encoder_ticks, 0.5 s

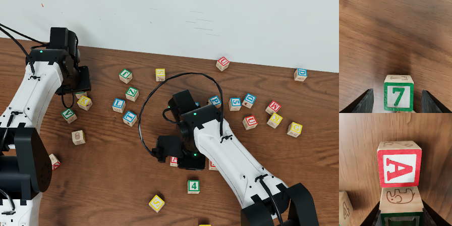R joints 30 127 101 -61 -1 -63, 383 -36 43, 3 2 -100, 100 3 3, 29. L joints 5 146 130 -54 -3 -10, 570 320 48, 34 10 -94, 29 -96 0, 48. Camera 134 9 777, 46 3 -89, 11 -99 3
2389,3498,3199,1359,2040,1332,29,2100,3710,3525,1438,2010,1929,48

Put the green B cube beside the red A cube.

2389,3523,3193,1373,2037,1338,18,2099,3744,3531,1450,2008,1929,49
